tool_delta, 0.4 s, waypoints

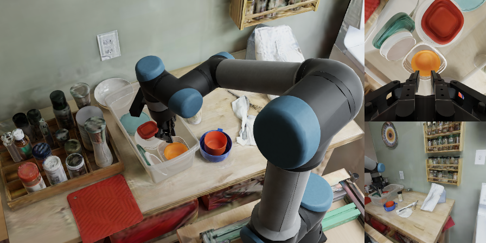R -37 1064 804, 17 99 0, 29 -5 96, 21. Camera 1201, 0 78 63, 100 0 0

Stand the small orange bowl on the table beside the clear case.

R503487585517500501500
